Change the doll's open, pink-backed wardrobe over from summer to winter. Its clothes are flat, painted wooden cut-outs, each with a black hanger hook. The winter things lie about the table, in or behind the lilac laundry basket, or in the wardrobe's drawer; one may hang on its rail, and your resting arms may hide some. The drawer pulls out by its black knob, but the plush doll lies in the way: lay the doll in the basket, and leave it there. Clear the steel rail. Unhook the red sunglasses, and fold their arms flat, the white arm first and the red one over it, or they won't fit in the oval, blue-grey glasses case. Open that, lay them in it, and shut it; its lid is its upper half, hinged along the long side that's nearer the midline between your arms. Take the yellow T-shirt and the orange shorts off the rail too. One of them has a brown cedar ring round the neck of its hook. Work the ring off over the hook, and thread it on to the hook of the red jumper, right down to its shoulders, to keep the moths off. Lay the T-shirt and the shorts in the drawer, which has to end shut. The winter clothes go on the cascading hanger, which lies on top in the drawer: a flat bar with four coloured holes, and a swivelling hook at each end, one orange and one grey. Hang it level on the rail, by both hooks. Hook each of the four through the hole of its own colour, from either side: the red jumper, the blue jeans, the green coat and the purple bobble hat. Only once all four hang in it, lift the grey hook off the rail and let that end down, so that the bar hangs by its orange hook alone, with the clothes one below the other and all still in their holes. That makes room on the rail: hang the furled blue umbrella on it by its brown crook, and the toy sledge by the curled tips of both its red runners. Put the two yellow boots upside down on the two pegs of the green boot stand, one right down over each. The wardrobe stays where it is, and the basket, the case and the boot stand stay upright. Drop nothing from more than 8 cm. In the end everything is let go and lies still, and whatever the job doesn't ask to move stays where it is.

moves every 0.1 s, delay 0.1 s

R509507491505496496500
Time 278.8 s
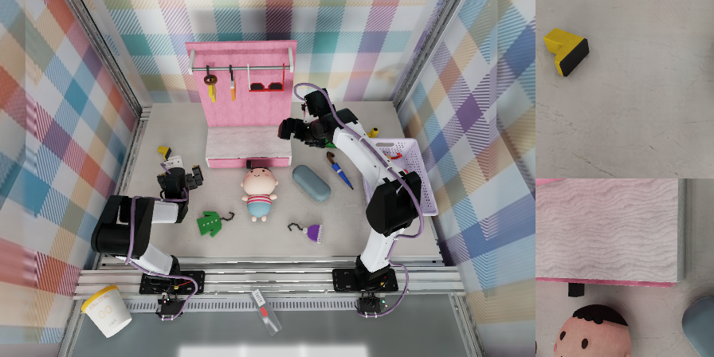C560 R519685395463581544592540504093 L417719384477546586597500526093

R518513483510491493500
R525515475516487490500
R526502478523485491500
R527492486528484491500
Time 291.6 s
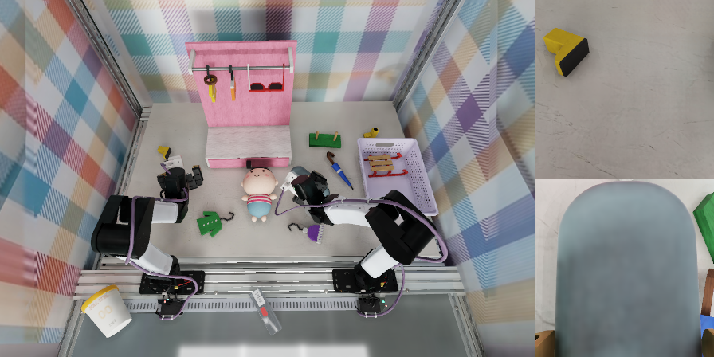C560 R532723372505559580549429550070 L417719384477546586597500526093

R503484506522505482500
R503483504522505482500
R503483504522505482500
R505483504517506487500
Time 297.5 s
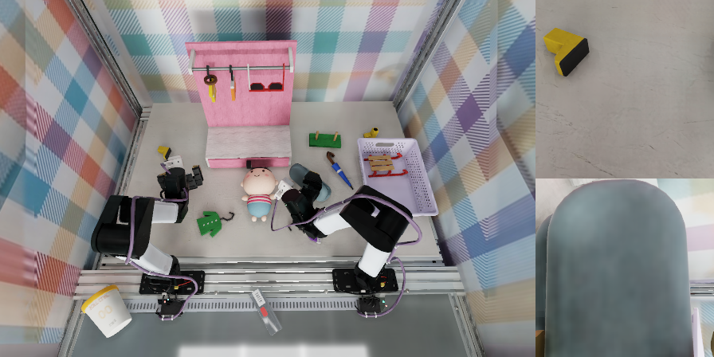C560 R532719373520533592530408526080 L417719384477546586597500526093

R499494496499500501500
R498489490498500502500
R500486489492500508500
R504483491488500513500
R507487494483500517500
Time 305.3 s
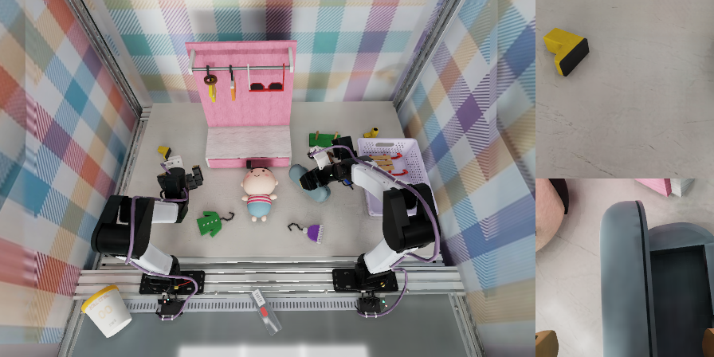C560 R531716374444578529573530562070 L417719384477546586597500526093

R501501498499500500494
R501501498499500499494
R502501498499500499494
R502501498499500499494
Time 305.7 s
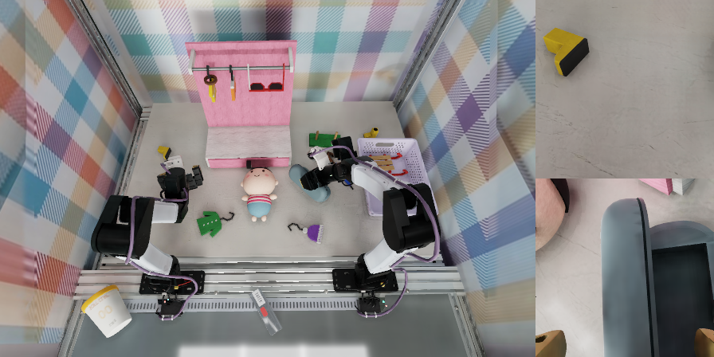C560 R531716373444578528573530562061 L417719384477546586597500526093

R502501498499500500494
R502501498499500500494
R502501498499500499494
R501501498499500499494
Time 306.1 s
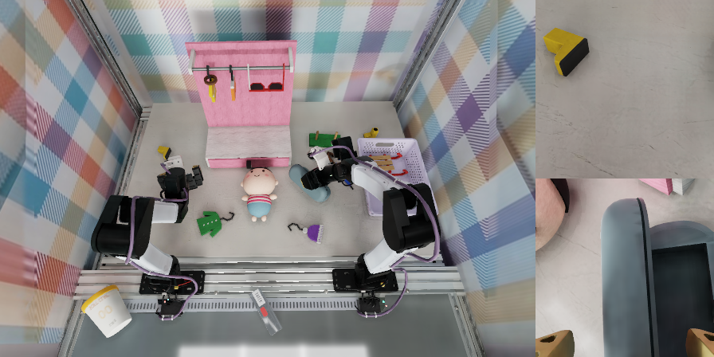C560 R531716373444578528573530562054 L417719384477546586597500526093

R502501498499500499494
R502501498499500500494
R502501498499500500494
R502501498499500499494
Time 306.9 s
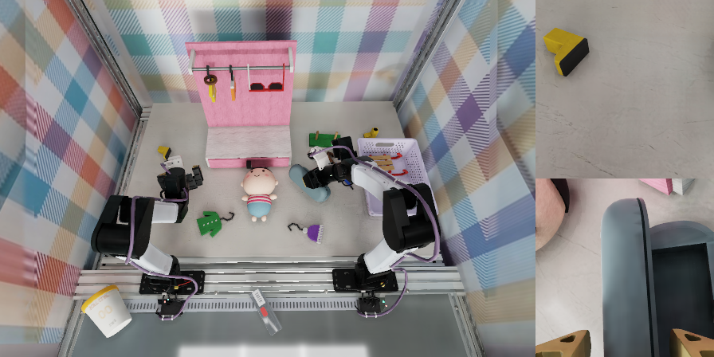C560 R531716373444578528573530562037 L417719384477546586597500526093

R502501498499500499494
R502501498499500499494
R502501498499500499494
R502501498499500500494
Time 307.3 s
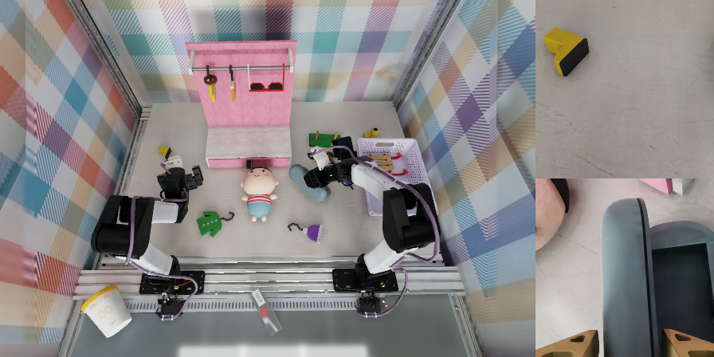C560 R531716373444578528573530562029 L417719384477546586597500526093

R502501498499500500494
R502501498499500499494
R501501498499500499494
R501501498499500499494
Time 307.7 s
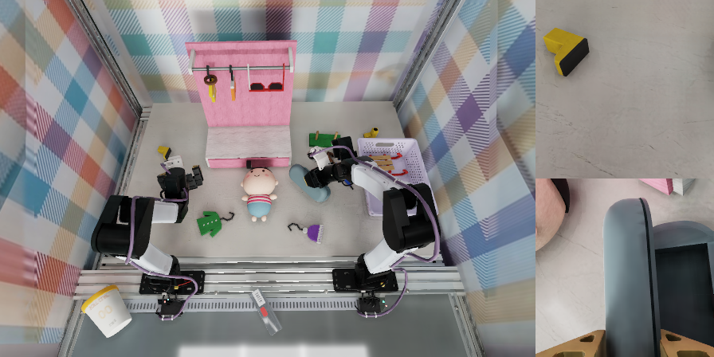C560 R531716373444578528573530562022 L417719384477546586597500526093

R502502498499500499494
R502502499499500499495
R502502499499500499507
R503502499
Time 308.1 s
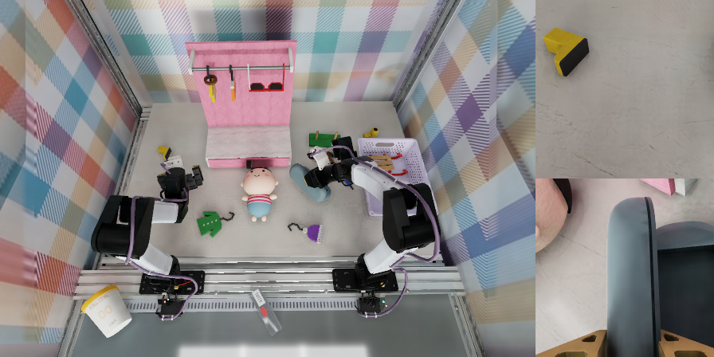C560 R531716373443577528572531562020 L417719384477546586597500526093

R503502499
R503502499
R503502499
R502502499
R502502499
R502502498
R502502499
R502502498
R501502498
R501502498
R502502498
R502502499
R502502499
R502502498
R502502499
R502502499
R501502498
R502502498
R502502498
R502502499
R501502498
R501502498
R502502499
R502502499
R501498498500500498500
R501494498501500496500
R501490498502500495500
R501487497503500494500
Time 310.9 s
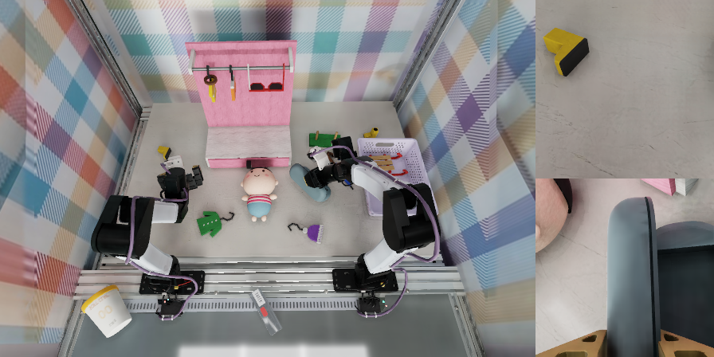C560 R531716373443577528572531562020 L417719384477546586597500526093

R500485497507501491500
R499484497510501488500
R497486496513502486500
R498490496514502486500
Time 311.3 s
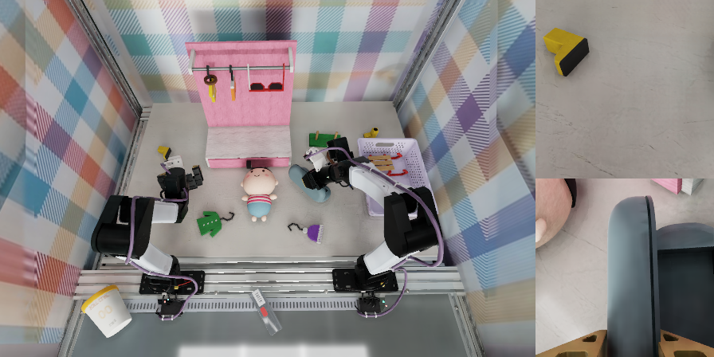C560 R529715371449580530573523565020 L417719384477546586597500526093

R500493497514503485500
R500493503516504486500
R500491506518505486500
R500490507519506486500
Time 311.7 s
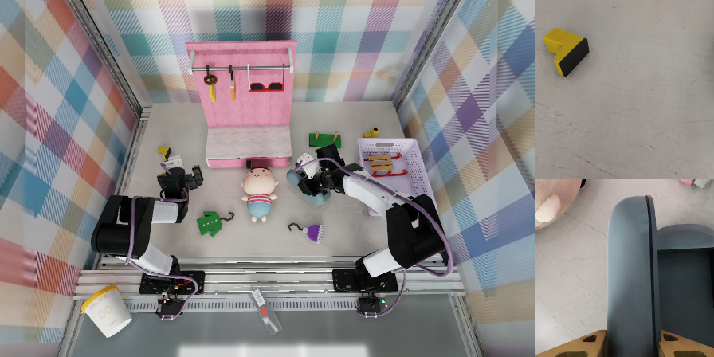C560 R527716367459584536573506568020 L417719384477546586597500526093

R503489509515506490500
R503489509515506491500
R503489509516506491500
R502489508515505492500
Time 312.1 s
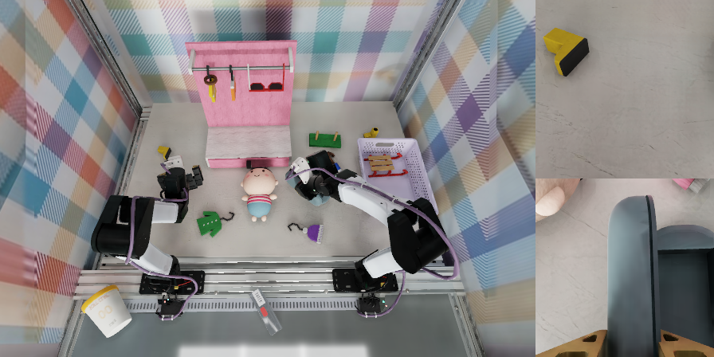C560 R525717366470584545572490569020 L417719384477546586597500526093

R501488507515505491500
R501488507516506491500
R502488507515506492500
R503487509512506496500
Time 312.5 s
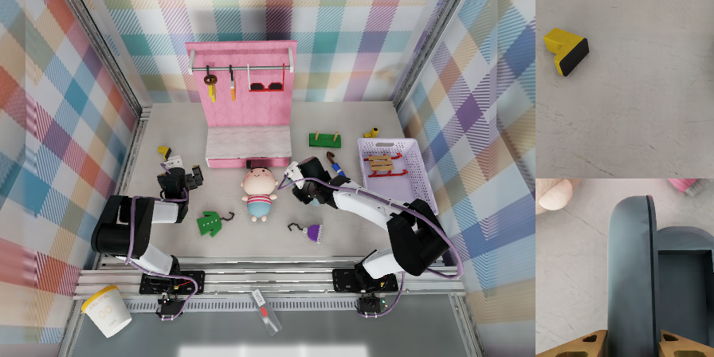C560 R524717365477583551570478568020 L417719384477546586597500526093

R505485510510506499500
R505485511508506500500
R505486509508505500500
R504487509507505501500
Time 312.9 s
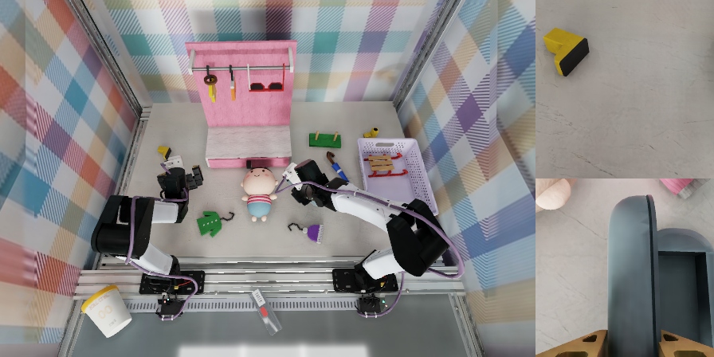C560 R524717365480582554570474567020 L417719384477546586597500526093

R504487508507504501500
R503487508507504501500
R503487508507504501500
R503487508507504501500
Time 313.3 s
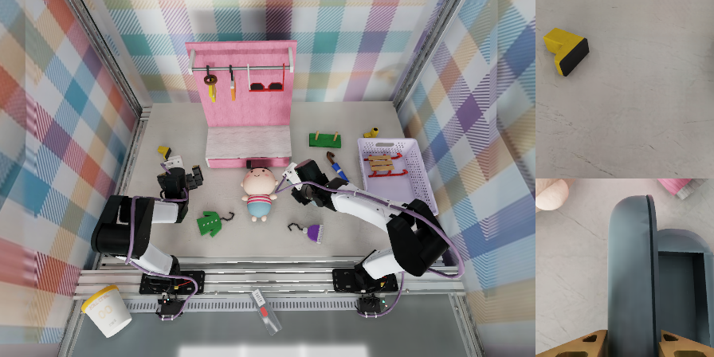C560 R524717365480582554570473566020 L417719384477546586597500526093

R503487508507504501500
R503487508507504501500
R503488507506504501500
R500488507505503502500
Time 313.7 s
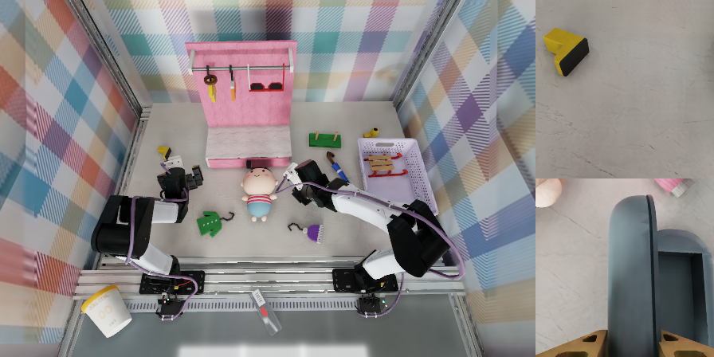C560 R526716365482581556571471564020 L417719384477546586597500526093

R498490506504502502500
R497492505504501502500
R497492505504501502500
R497492505503500502500
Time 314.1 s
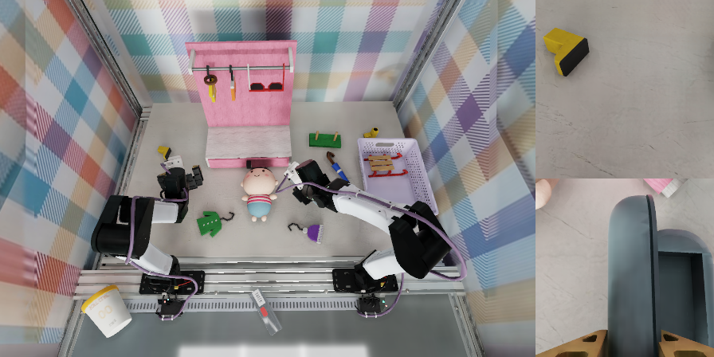C560 R526716366483580557572471563020 L417719384477546586597500526093

R497492505503500502500
R497492505503500502500
R497492505503500502500
R497492505503500502500
R496492505503500502500
R497492505503500502500
R497493504503500502500
R497494504
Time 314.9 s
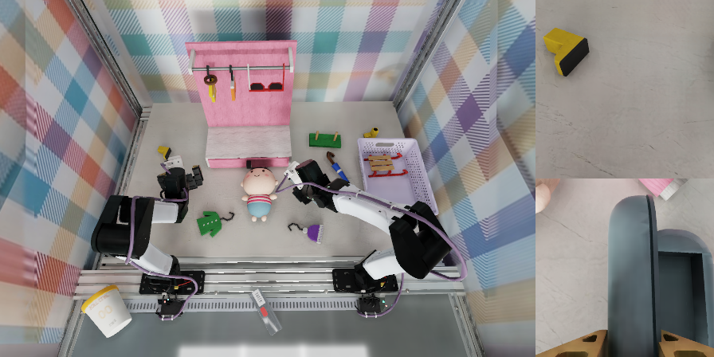C560 R526715366482580557572471563020 L417719384477546586597500526093

R497495504
R498496503502500501520
R498496503502500501520
R499497502501500500512
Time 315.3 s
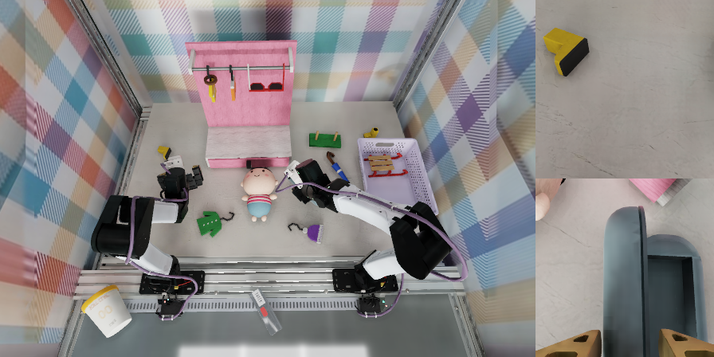C560 R525714367481578559573470562038 L417719384477546586597500526093

hold
hold
hold
hold
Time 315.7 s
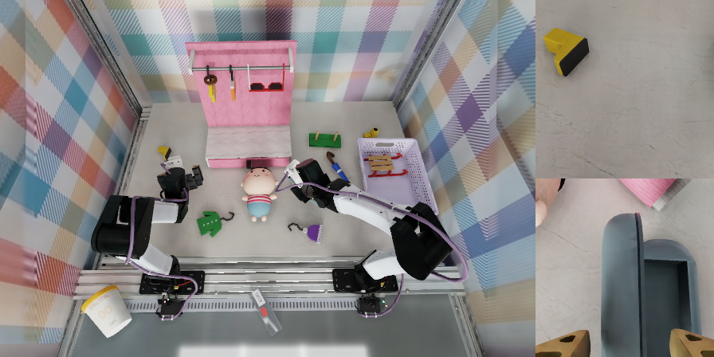C560 R525714367482578560573470562039 L417719384477546586597500526093

hold
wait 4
R500495496501499501500 L511490498500502506460
R501490492502499502500 L522480497500505513460
R502488490503498503500 L524476496500505515460
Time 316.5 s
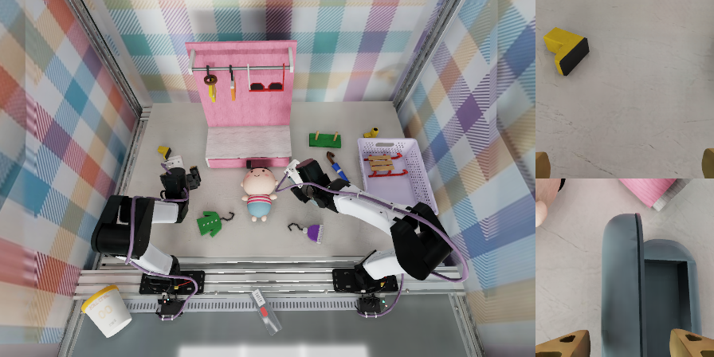C560 R525712367481577561573470561039 L420719384478546586597503524055

R513476483507499506500 L527465496502505520472
R524470476509500508500 L526460496502504523482
R534472479507502508500 L526461496501504524495
R537476488504503508500 L521464496501502523500
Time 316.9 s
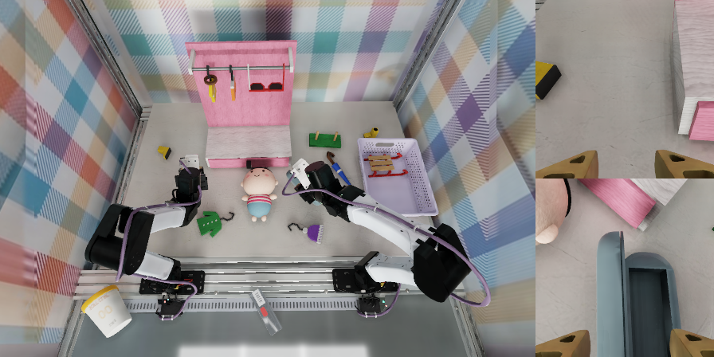C560 R529698363473565571576469557039 L432709382480539590597519513027

R540488496499504506500 L515469495500500522500
R530503494495501502500 L508478495499499518500
R526503491495499503500 L509476496500500517500
R526497491496499504500 L512473497501501517500
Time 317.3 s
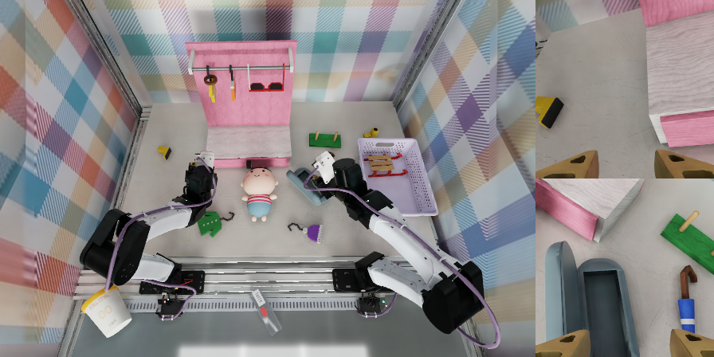C560 R540691364476560576583472549039 L438704381478536591594534510027

R532489494498501506500 L518468497501502518500
R523491494499499505500 L514471498502501514500
R520487495500498506500 L512471499502501515500
R521481497501498507500 L513472498501501516500
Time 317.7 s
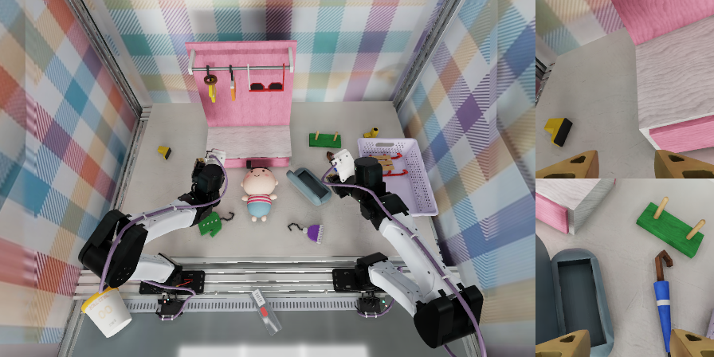C560 R552688364478560577587476543039 L445698381477532592588547505027

R527474499502500509500 L518469499502503518500
R518477498503498507500 L514472500502502514500
R516478497502496508500 L513475500501501515500
R518479496502496508500 L515476501501501516500
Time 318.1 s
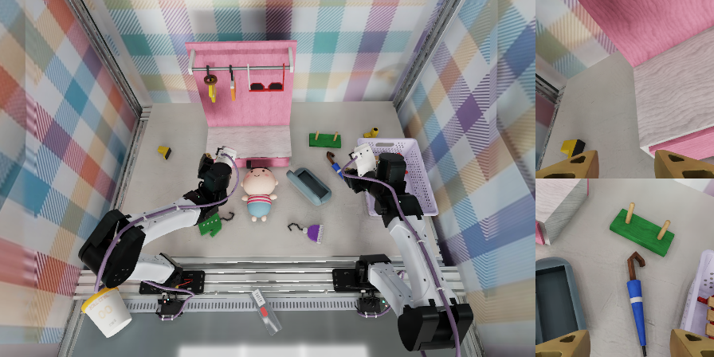C560 R562680365479556580591481537039 L451690381478527594581559502027

R526475498503499509500 L521473502501503518500
R517480498502497507500 L516480502501502516500
R514481499502496508500 L516483504500502517500
R516481499501496509500 L517484505500503518500
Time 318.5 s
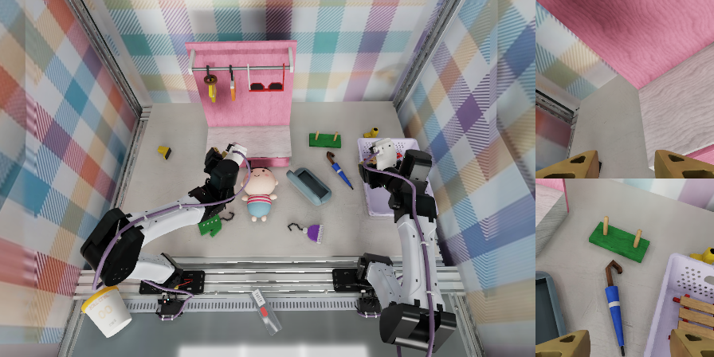C560 R573672365480551584594486531039 L458684381480522595572569499027

R525478500502498510500 L523478506501504518500
R516482500502497508500 L519480505501503514500
R514482499503496509500 L519478506502503514500
R516481499503497509500 L520478508502503515500
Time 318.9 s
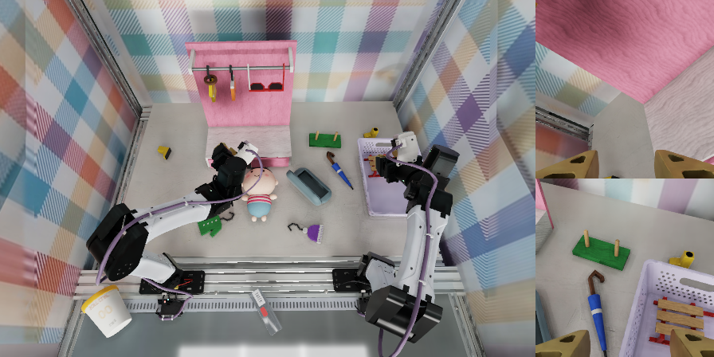C560 R583666366482548586596491525039 L464679382482520596563578496027

R525476500503499510500 L524477509503504517500
R517480501503498509500 L520480508503504513500
R503490500502495507500 L523476510504505515500
R493498498501493505500 L528472512504506517500
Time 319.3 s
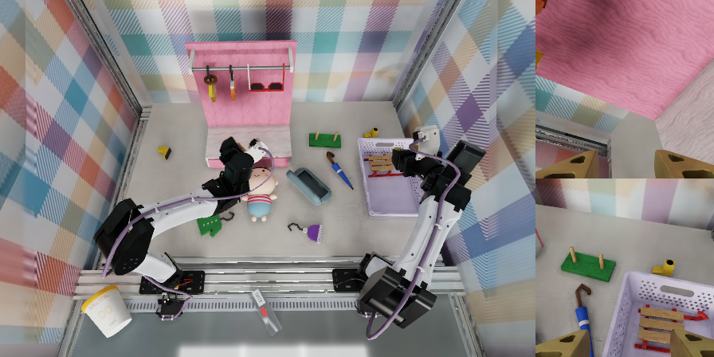C560 R592659366484544588598496520039 L470675385485516598550586493027

R492501498500494504500 L530472512504506515500
R494501498500495504500 L533472513505508516500
R496501499500496503500 L534472514505509518500
R496501499500496503500 L531476514504508517500
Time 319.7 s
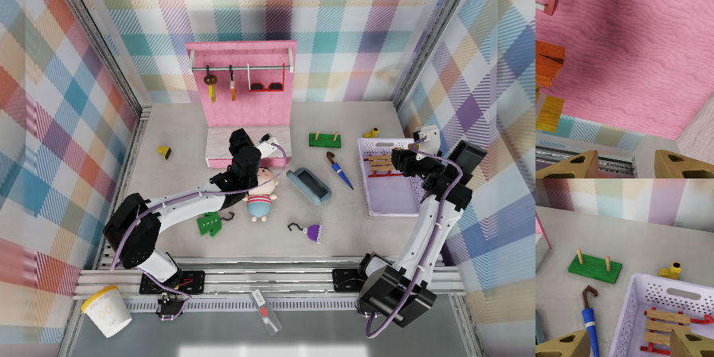C560 R591659366481543588597497522039 L478668388489511599536593494027

R497501499500496503500 L535474514504510517500
R497501499500496503500 L538472515504511518500
R497501499500496503500 L535475513504510516500
R497500499500497503500 L537476514504511518500
